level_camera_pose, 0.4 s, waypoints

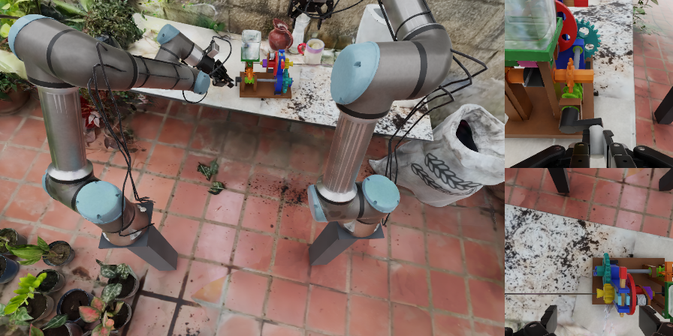R 204 631 943, -3 100 -1, -100 -3 -2, 87. L -74 852 892, 69 73 1, 2 -1 -100, 17. Camera 944, 2 87 50, 100 -2 0
R551658486497600499400497498087 L482713473569573501502499400017

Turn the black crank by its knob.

R551658486497600499400497498088 L482718473569573501502499400000
